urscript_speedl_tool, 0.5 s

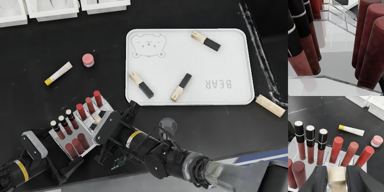R -108 838 310, -68 48 56, 52 -23 83, 19. L -210 942 280, 68 41 60, 66 -1 -75, 93. Camera 968, 0 91 41, 100 0 0

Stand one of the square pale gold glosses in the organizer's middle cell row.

speedl(in_tool([0.017, -0.005, 0.021, -0.14, 0.15, 0.41]), a=5) # right
rq_move(240) # right
speedl(in_tool([0.000, 0.000, 0.000, 0.00, 0.00, 0.00]), a=5) # left
rq_move(40) # left
